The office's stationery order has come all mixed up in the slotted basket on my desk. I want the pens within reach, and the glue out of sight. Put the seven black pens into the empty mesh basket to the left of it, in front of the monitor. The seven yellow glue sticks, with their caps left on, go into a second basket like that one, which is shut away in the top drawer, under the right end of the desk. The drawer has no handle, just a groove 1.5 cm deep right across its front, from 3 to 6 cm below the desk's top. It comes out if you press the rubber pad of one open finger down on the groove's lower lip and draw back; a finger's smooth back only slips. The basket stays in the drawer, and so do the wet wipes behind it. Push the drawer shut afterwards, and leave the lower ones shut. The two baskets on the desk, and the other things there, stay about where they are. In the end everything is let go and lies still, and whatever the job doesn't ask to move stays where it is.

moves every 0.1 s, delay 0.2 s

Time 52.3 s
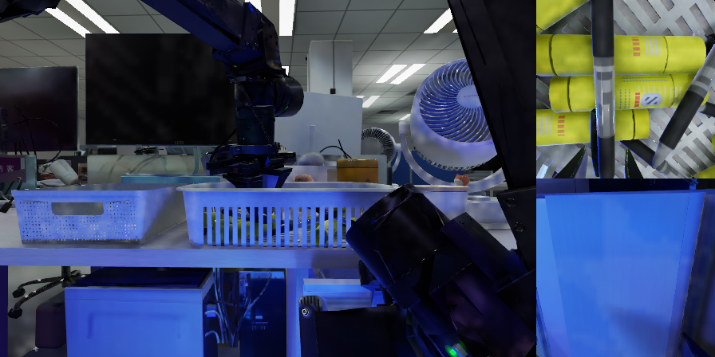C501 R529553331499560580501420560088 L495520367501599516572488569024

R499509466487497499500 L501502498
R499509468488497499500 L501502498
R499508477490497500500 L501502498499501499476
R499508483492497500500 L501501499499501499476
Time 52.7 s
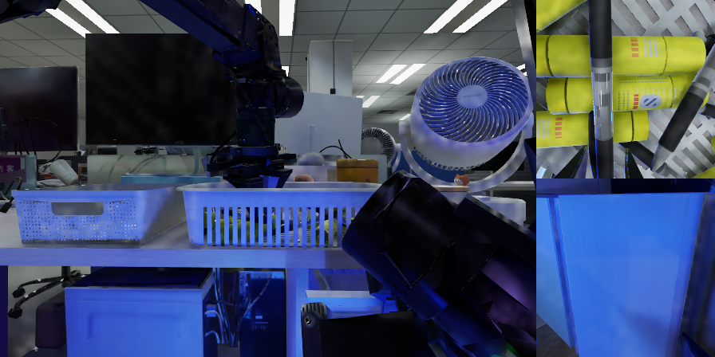C501 R529552322499566575501425566088 L495520367502599516572488569024

R499502488493499500500 L501499499500500499486
R500495489493501500500 L501499499500500499487
R501487485492502500500 L501491499500500499487
R501479484493502500500 L501483499501500499490
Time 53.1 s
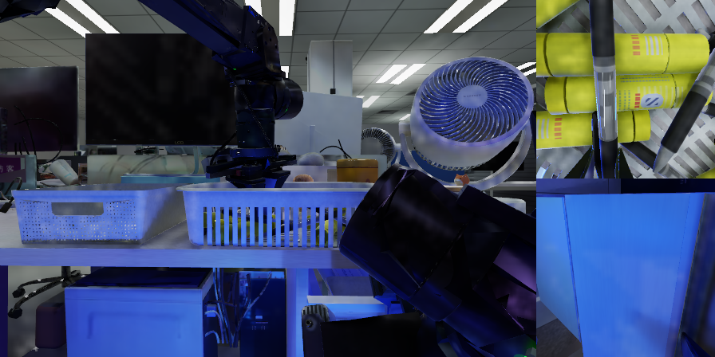C501 R529551319499570572501428570088 L495521367502599516572488568014

R502467493492502501460 L499465498505500497490
R504461499490502501460 L498451496508500495490
R513460510489501500460 L499452497509500494490
R520463518489500499460 L500464498508500495490
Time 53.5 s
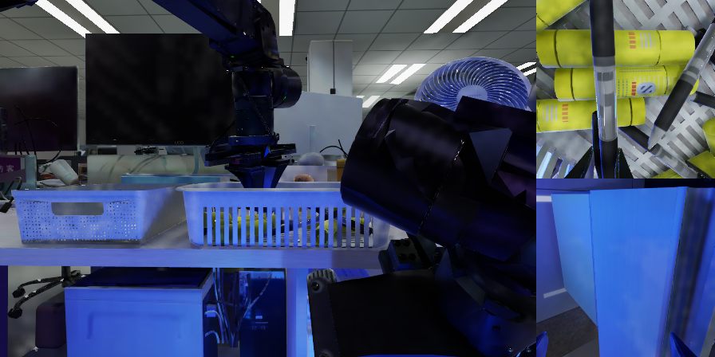C501 R530543313500579561502439579065 L495514366505598518572484568014

R527472529493499499460 L500485499504500498490
R530481535496498500473 L500495500
R530490539499497499491 L501497500
R526494541502497500500 L500496501
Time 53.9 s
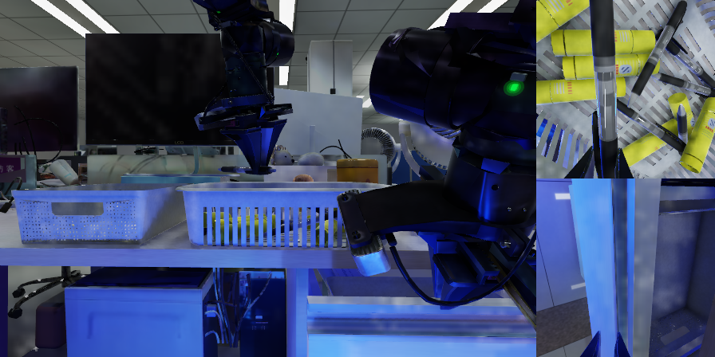C501 R541532321502588547505453588000 L495503366510596525571475566014

R518497535504497500500 L501495501
R512496530505497501500 L500495501
R504494521506498501500 L500496501
R499492515506499500500 L500497501
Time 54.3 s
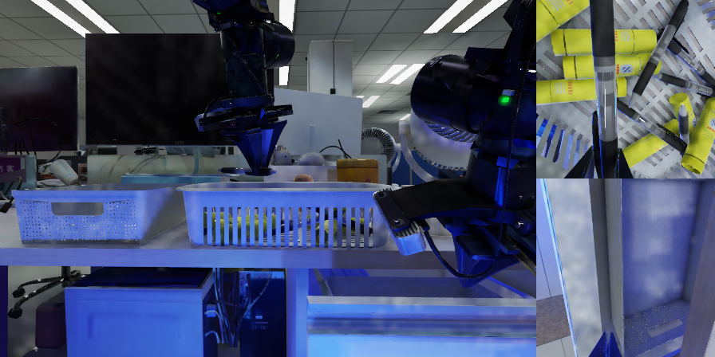C501 R550533331501590544503456590000 L495502365510596525571475566014

R497492511505499500500
R498493511505500500500
R498493510505500500500
R498493510505500500500
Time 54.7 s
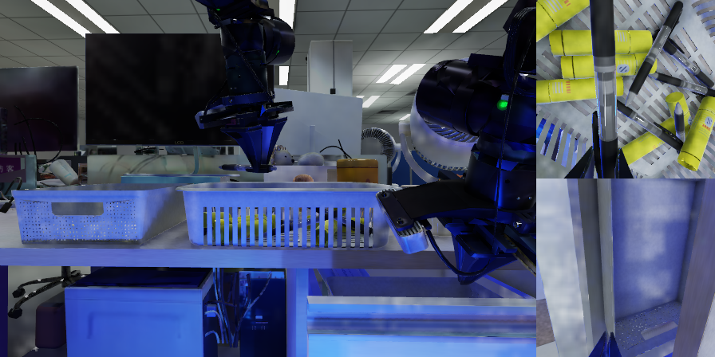C501 R551533332501590544502456590000 L495502366510596526571474566014

R499494508504500500500
R500495506
R500497503
R500498502
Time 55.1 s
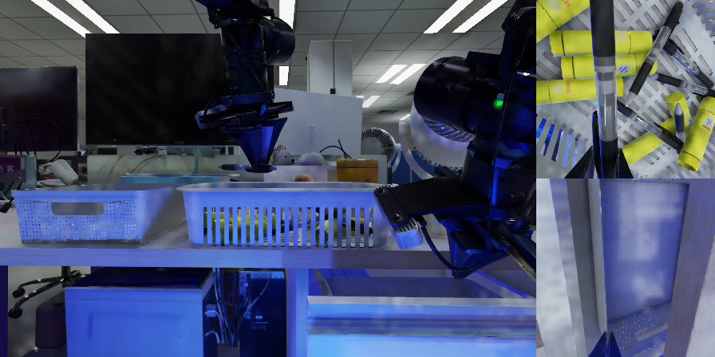C501 R550532334500588547502453588000 L495502366510596526571474566014

hold
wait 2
R500504503 L494500503500502501490
R500509506499500500500 L487500506500504503490
R500519508497500500500 L471501512499511506490
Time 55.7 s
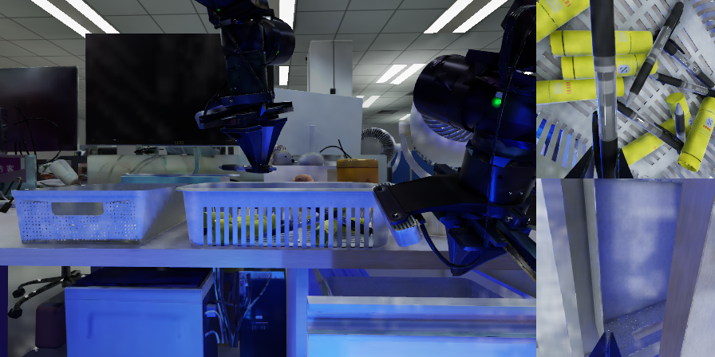C501 R550531335501588548502452588000 L495502366510596526571475565014

R500526509496500500500 L456502516498517509490
R499523506 L440503519497524511490
R499517503 L432504518496529513490
R499509498498499502500 L429503513495533512490
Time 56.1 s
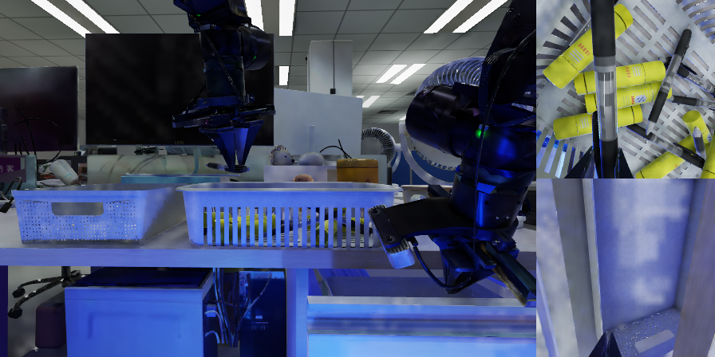C501 R551539338502589545502455589000 L482502371506597524581481555014

R499505493496499501500 L429503509494534511490
R499503487493500501500 L439503504493531508490
R499502482490500501500 L449502500494527506490
R499502475488500501500 L468503498495520503490
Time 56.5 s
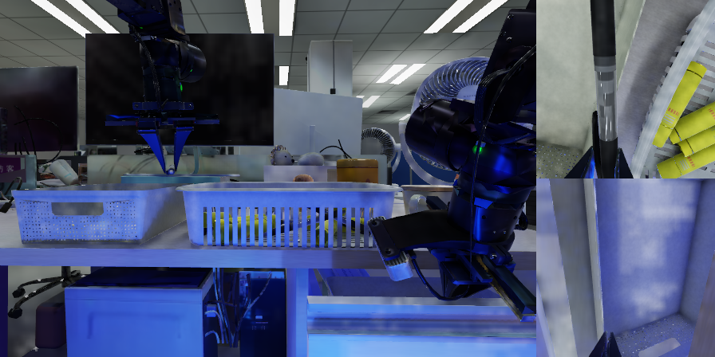C501 R551541337501590543502457590000 L451502377500599516598497519014

R498503470486500501500 L481504497496514501490
R498504467485500501500 L494503497497508500490
R499507460482500501500 L500503498498504499490
R499509450480499501500 L502503498
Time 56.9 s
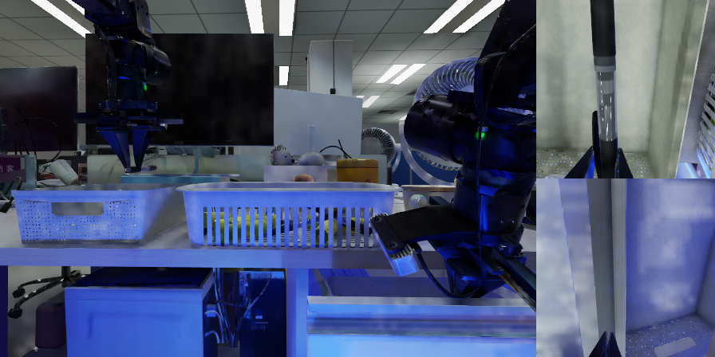C501 R550539333501594535503465594000 L441502377499599513600501501014

R498511441478499502500 L502503499
R498512433477499502500 L502503499
R498512429477499502500 L502503499
R498511429480499502500 L501503499
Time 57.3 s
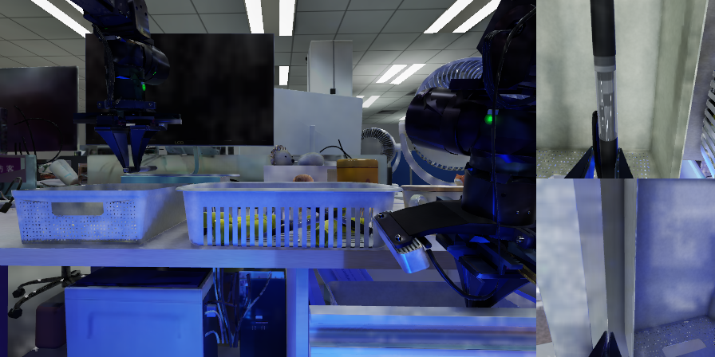C501 R549539323501597525503475597000 L441502377500599512600500500014

R498511430482499502500
R500510439484500502500
R501508448486501501500
R502506463489501500500
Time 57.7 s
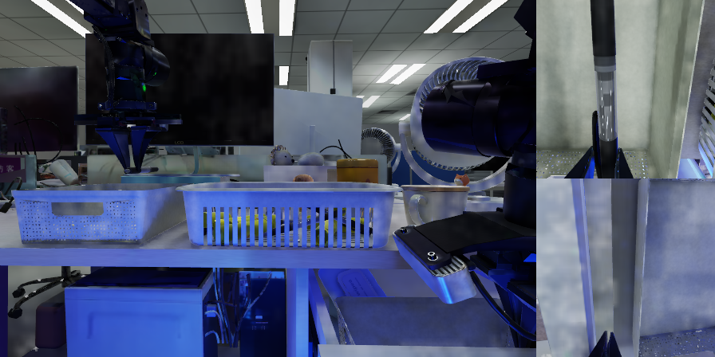C501 R548540307499599516502484599000 L442502377500599512600500499014

R503504475492501500500
R503499486494500500500
R503494493494500499500
R503482498495500499500
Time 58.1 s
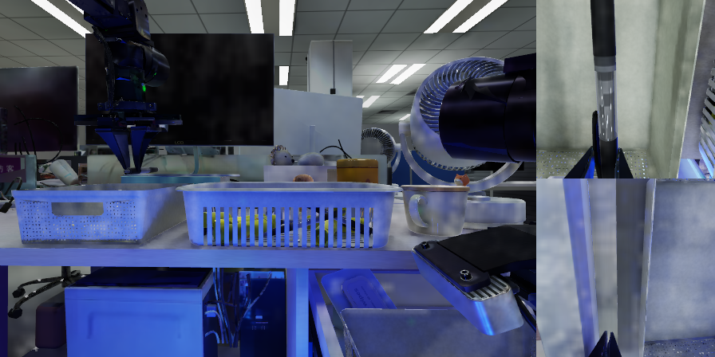C501 R548541299498599511503489599000 L442502377501599512600500499014

R502472504498500500500
R503473502499500500500
R504480497498499499500
R504491493497499498500
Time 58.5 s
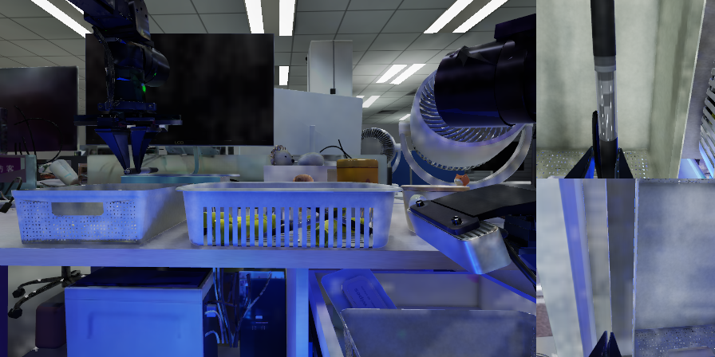C501 R548532301498599511504490599000 L442502377501599511600500499014

R503498494497500498500
R503502494
R502501496
R502501496
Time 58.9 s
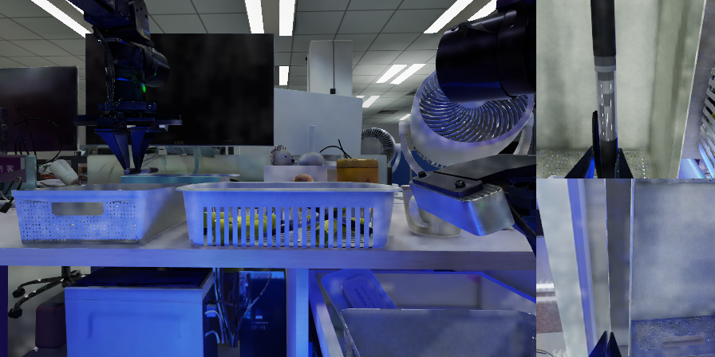C501 R549528301498599510503490599000 L442502377501599511600500499014

R502501495
R501501496
R501501498
hold
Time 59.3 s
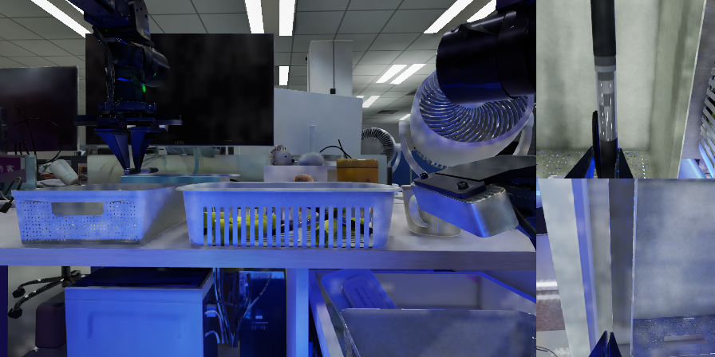C501 R549529301499600509503491600000 L442502377501599511600500499014

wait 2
R498496504500502501540 L500507501
R495492509501505501540 L501514502499500501490
R489481522501512502535 L502528505499501501490
R485473532501518503515 L503540507499502501490
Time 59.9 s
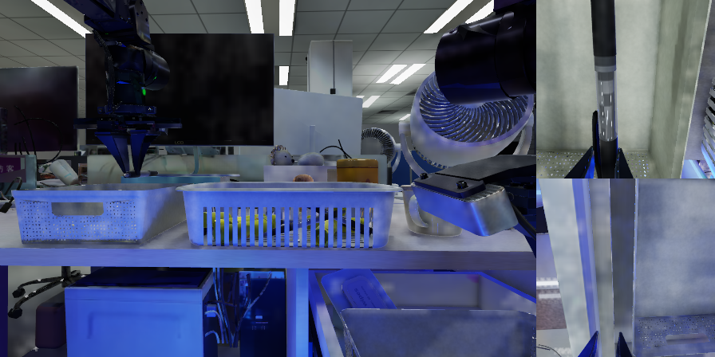C501 R549528301500600509504491600020 L442505376500600510600500499014

R481463543502525504500 L502542506
R480458548502530505500 L502534505501502500490
R481457550502533505500 L502519505
R483458548501534506500 L502511505
